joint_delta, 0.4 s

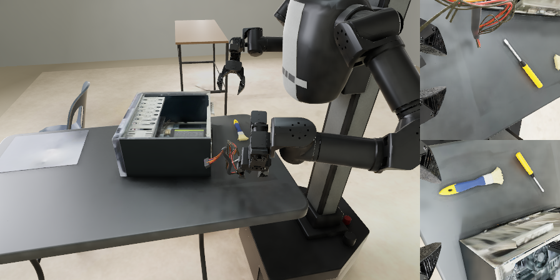R joints 46 -28 -40 -128 5 10 81, 218 -356 139, 27 53 -80, 92 -39 5, 81. L joints 10 51 -7 -118 -13 8 -84, 280 212 97, -15 -51 -85, -95 31 -1, 43. Camera 549 900 709, -15 -82 -55, -98 18 0

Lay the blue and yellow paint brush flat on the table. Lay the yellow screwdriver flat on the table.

R510502514494511485496492 L476496454475467515492499
